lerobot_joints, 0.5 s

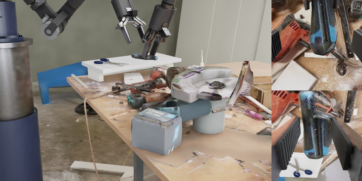R joints -22 81 32 -60 79 90 119, 514 -38 167, -12 40 -91, -96 -27 1, 36. L joints -126 -96 133 -103 -37 101 15, 504 34 205, 11 -52 -85, -97 -23 1, 74. Camera -109 -1064 348, 47 84 -26, 88 -48 0
{"right_j1.pos": -22.3, "right_j2.pos": 81.4, "right_j3.pos": 31.5, "right_j4.pos": -60.1, "right_j5.pos": 78.6, "right_j6.pos": 89.7, "right_j7.pos": 118.8, "right_grip.pos": 49, "left_j1.pos": -125.8, "left_j2.pos": -96.3, "left_j3.pos": 132.8, "left_j4.pos": -103.3, "left_j5.pos": -37.1, "left_j6.pos": 100.8, "left_j7.pos": 14.6, "left_grip.pos": 99}

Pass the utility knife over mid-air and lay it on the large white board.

{"right_j1.pos": -22.3, "right_j2.pos": 81.4, "right_j3.pos": 31.5, "right_j4.pos": -60.1, "right_j5.pos": 78.6, "right_j6.pos": 89.7, "right_j7.pos": 118.8, "right_grip.pos": 0, "left_j1.pos": -124.6, "left_j2.pos": -96.4, "left_j3.pos": 133.7, "left_j4.pos": -103.4, "left_j5.pos": -36.1, "left_j6.pos": 100.0, "left_j7.pos": 14.6, "left_grip.pos": 77}
